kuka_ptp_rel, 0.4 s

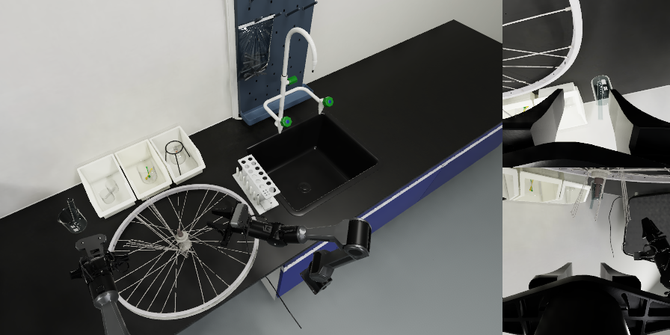R joints 41 73 -33 0 -32 2, 290 -58 259, 77 64 0, -64 77 0, 41. L joints -2 84 -73 9 52 3, 375 318 212, 61 7 -79, 12 98 18, 47. Camera -236 142 1235, 51 -34 -79, -56 -83 0

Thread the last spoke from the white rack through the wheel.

END
